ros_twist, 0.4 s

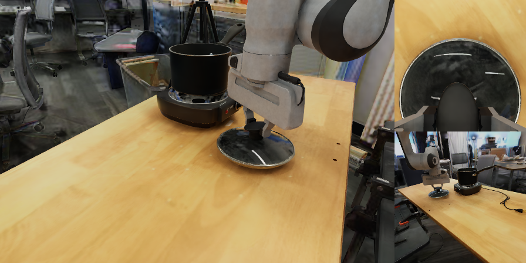R 450 109 67, -1 1 -100, 87 -50 -1, 36. Camera 267 598 323, 50 -72 -47, -82 -57 1

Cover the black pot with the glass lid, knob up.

twist: {linear: {x: 0.005, y: 0.000, z: 0.250}, angular: {x: 0.00, y: 0.00, z: -0.14}}
gripper: {position: 0.000}
